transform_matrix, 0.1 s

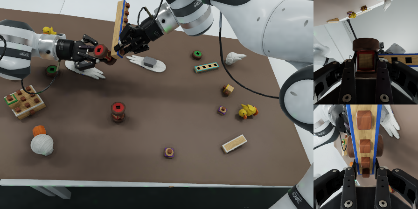R 556 45 181, -25 76 -60, 23 -56 -80, 32. L 562 101 141, -9 -100 3, 94 -7 35, 32. Camera 8 11 714, 52 -15 -84, -2 -99 16
right matrix: 0.940 0.232 -0.252 0.556 0.340 -0.556 0.759 0.045 0.036 -0.798 -0.601 0.181; gripper: 0.032
left matrix: 0.344 0.935 -0.086 0.562 -0.055 -0.071 -0.996 0.101 -0.937 0.347 0.027 0.141; gripper: 0.032

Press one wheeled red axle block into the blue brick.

right gripper: 0.000
left matrix: 0.351 0.932 -0.088 0.565 -0.077 -0.065 -0.995 0.099 -0.933 0.356 0.049 0.142; gripper: 0.000
